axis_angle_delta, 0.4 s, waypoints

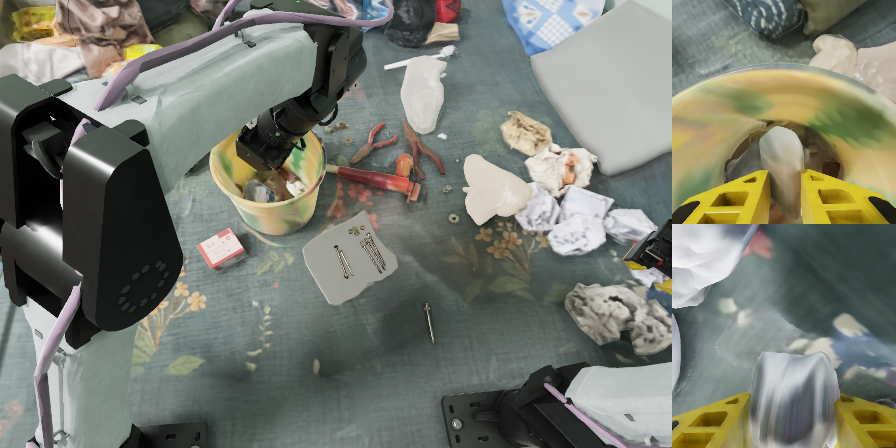R 178 -523 59, 6 -18 -98, -78 -62 7, 36. L 393 87 128, 28 46 -84, 87 -49 2, 15. Camera 48 18 552, 45 -9 -89, -9 -99 6

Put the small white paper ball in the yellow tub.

right position: -0.1 0.5 2.2; rotation: 0.32 -0.76 0.57 0.3; gripper: 3.0
left position: -0.3 0.6 -4.3; rotation: 0.92 0.02 0.40 4.1; gripper: 1.3
